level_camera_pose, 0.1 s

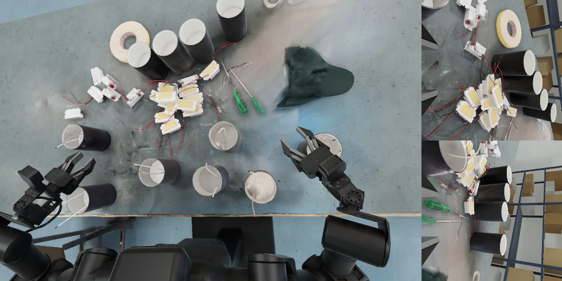R 94 667 76, -56 34 76, 80 -3 60, 47. L -588 663 15, 30 61 73, 92 2 -40, 48. Camera 909, -21 97 10, 98 21 0
R523667269444534576580497560047 L353666254530561573592502460048

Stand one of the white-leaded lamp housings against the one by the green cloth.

R523665269440535572576496565046 L351665252532563571590502457046
